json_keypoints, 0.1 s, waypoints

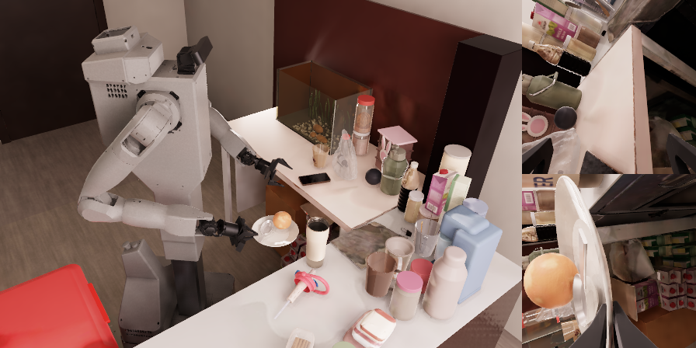R 348 -145 83, 84 31 -44, -41 -15 -90, 5. L 451 256 100, 91 -35 -22, -36 -41 -84, 89. Camera 522 -1536 1341, -9 82 -56, 99 11 0
{"right": {"points": [246.7, -182.1, 135.5, 353.1, -143.0, 94.2, 342.7, -146.9, 71.4]}, "left": {"points": [341.6, 297.1, 126.5, 431.4, 233.2, 54.1, 470.6, 277.8, 145.8]}}

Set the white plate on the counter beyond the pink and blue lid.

{"right": {"points": [220.9, -206.4, 135.4, 329.4, -177.5, 91.9, 321.0, -179.8, 74.0]}, "left": {"points": [341.1, 311.9, 120.3, 436.6, 250.0, 53.5, 471.9, 311.1, 137.9]}}
